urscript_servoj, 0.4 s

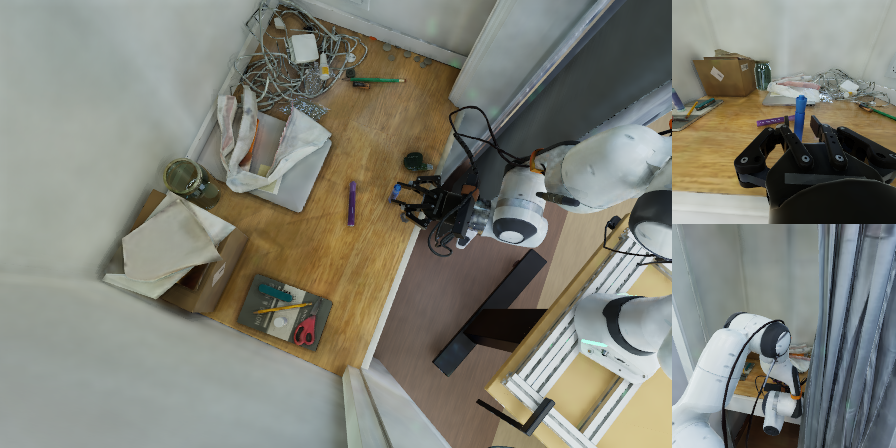R joints -4 36 4 -142 155 100 -2, 577 108 74, 90 41 -14, 42 -91 0, 42. Camera 498 421 1102, 13 -14 -98, -73 -68 0
servoj([-0.0751, 0.6314, 0.0674, -2.4829, 2.7018, 1.7532, -0.0311])
rq_move(132)

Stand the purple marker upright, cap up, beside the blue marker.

servoj([-0.0792, 0.5997, 0.0679, -2.5035, 2.6976, 1.7606, -0.0202])
rq_move(117)
